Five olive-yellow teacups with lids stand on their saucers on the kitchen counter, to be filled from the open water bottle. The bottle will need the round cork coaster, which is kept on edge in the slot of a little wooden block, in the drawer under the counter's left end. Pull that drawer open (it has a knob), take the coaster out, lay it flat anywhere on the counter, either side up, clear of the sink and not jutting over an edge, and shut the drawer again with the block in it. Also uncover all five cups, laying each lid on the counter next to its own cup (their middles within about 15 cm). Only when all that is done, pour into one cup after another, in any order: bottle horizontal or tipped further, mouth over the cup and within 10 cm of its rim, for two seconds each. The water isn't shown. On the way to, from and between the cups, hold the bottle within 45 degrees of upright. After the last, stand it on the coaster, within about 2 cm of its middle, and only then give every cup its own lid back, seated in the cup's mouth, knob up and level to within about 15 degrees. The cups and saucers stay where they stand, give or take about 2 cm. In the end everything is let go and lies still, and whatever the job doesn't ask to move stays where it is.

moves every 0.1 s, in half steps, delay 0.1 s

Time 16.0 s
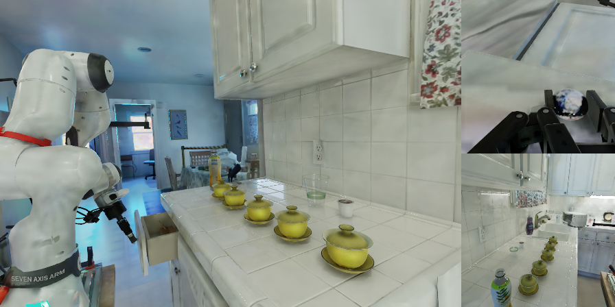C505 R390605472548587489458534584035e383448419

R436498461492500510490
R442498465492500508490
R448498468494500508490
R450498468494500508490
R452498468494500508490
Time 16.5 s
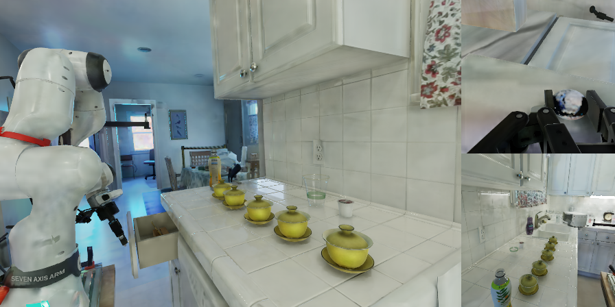C505 R384605469546588488458534584035e382448418

R452498468494500508490
R452498468494500508490
R455498470494500508490
R459498474494498506490
R465498476494498506490
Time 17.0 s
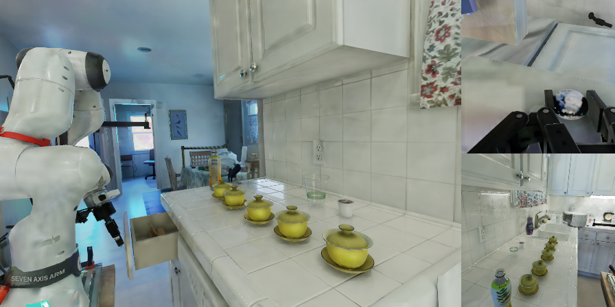C505 R381605467544589487458534584035e382448418

R469498477494498506490
R471498479494498506490
R471498479494498504490
R471498479494498504490
R475498481496498504490
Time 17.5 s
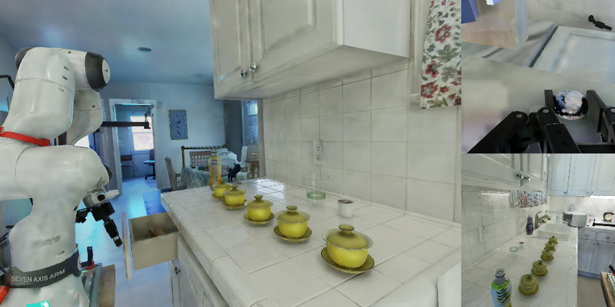C505 R380605467544589486458534584035e381447418

R479498483
R483498485
R483498485
R483498485
R483498485
R483498485
R483498485
R483498485
R483498485
R483498485
R483498485
R487498487496498502521
R489498488496498502521
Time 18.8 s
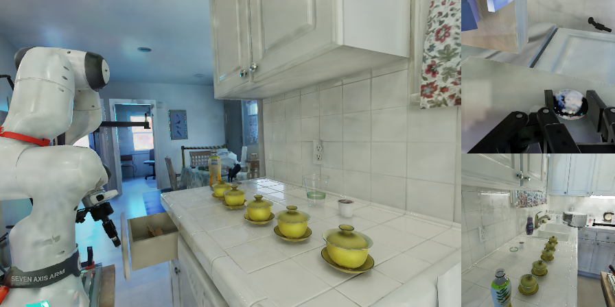C505 R379605466543589486458534584035e381447417

R494496490496498502521
R500496492496498502514
R486470493496498502505
R468444494
R464406496496500502500
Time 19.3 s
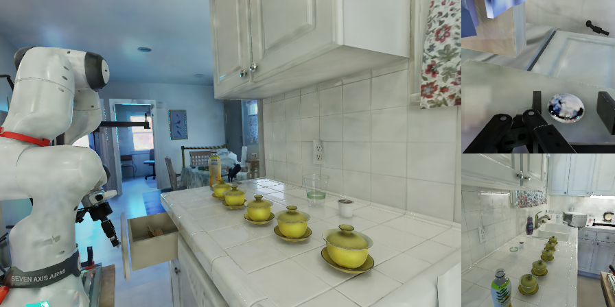C505 R376604466541590486456533584056e381446415

R470374497494500502500
R494354496492502502500
R512346495492502504500
R530348495490504506500
R540352494490504510500
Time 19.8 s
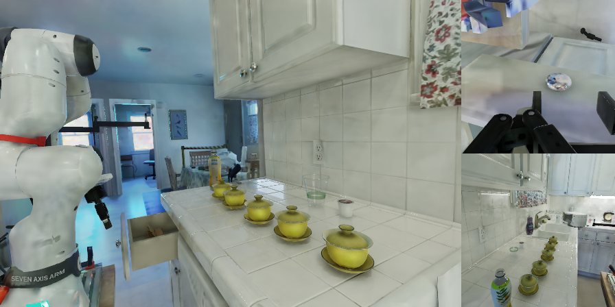C505 R371583469537592484456532584056e382440403

R562386503488504511500
R579416510489506513500
R576448508486506511500
R579478512486506511500
R575496514486504509500
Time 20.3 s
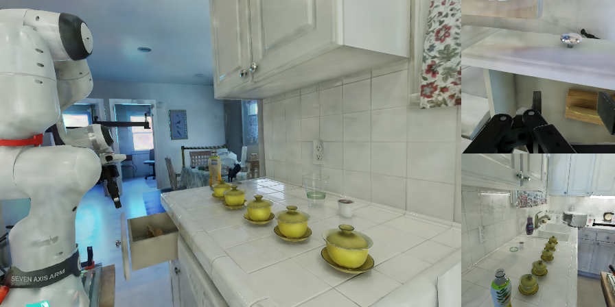C505 R383569474529594481456531584056e386436393

R569506515486504509500
R549508510488502507500
R539510512490502506500
R533510512490502506500
R531508513492502506500
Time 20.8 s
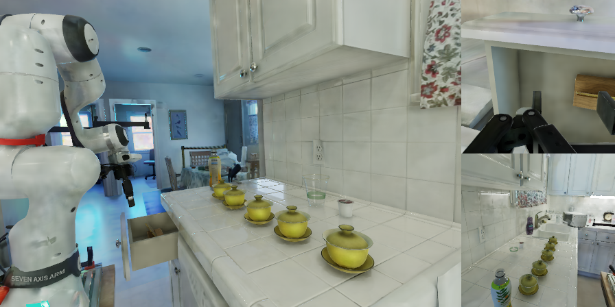C505 R393570477526594477457533584056e388437396

R531506511492502506500
R526506509492502506500
R522504507494502506500
R520504507494502506500
R518504505494502506500
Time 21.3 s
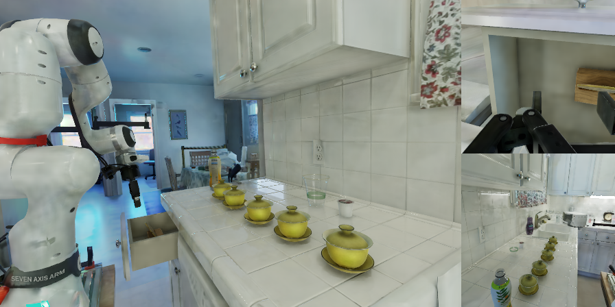C505 R397571479524594475457534584056e389438399

R520504507494502506500
R516502503494502504500
R512500501496500504500
R506500500
R504498498
